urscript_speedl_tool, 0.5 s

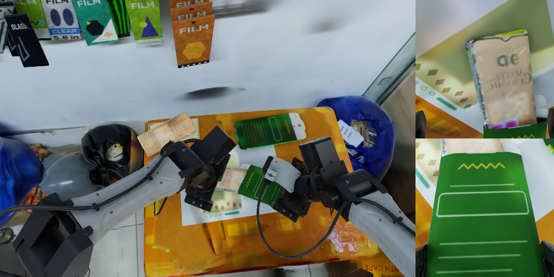R 181 740 197, -35 91 22, 45 -4 89, 89. L 16 759 221, 27 96 11, 35 -21 91, 97. Camera 843, 0 91 41, 100 0 0

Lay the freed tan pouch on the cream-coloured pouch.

speedl(in_tool([-0.040, -0.003, 0.026, 0.01, 0.26, 0.01]), a=5) # right
rq_move(34) # right
speedl(in_tool([0.002, 0.036, 0.027, 0.19, -0.01, 0.00]), a=5) # left
rq_move(0) # left
